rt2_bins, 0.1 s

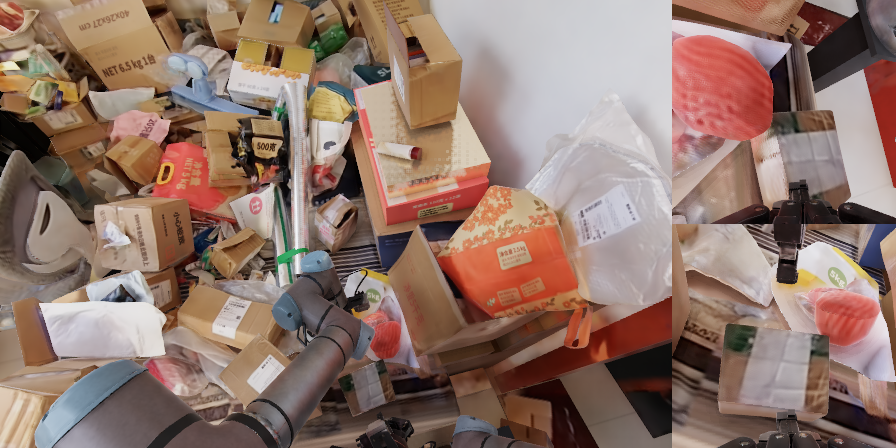R 166 -65 154, 54 -9 -84, 17 -96 21, 0. L 337 -38 153, -56 -18 -81, -83 14 54, 0. Camera 138 41 1095, 56 -11 -82, -23 -97 -2

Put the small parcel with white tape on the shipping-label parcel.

0 129 128 121 128 128 128 255 127 128 122 128 128 128 254
